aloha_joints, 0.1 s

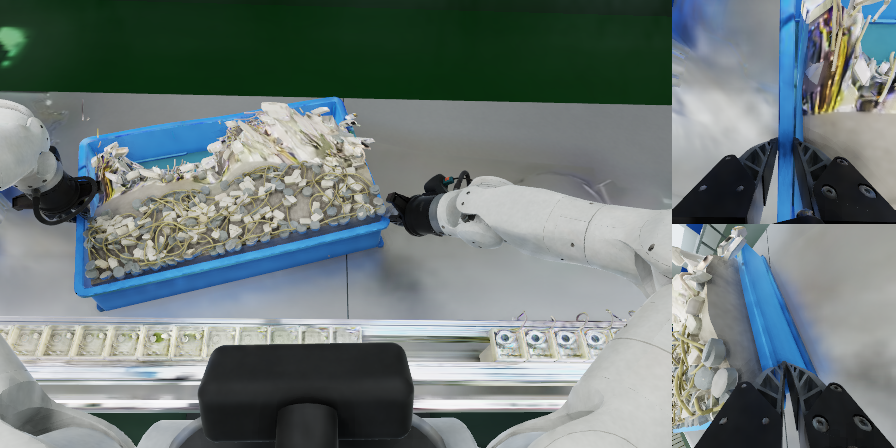R joints 11 -42 -47 -90 155 11 0, 514 -140 76, 45 54 -71, -11 -76 -64, 0. L joints -21 -46 70 -56 -145 50 4, 493 468 92, 13 1 -99, 27 -96 2, 15. Camera -5 -6 850, 55 -3 -84, -1 -100 3
[-0.374, -0.811, 1.230, -0.977, -2.539, 0.881, 0.074, 0.19, 0.188, -0.736, -0.828, -1.562, 2.700, 0.198, -0.008, 0.00]

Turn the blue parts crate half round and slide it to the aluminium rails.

[-0.381, -0.841, 1.320, -0.954, -2.530, 0.867, -0.019, 0.17, 0.185, -0.749, -0.813, -1.614, 2.716, 0.185, -0.011, 0.00]
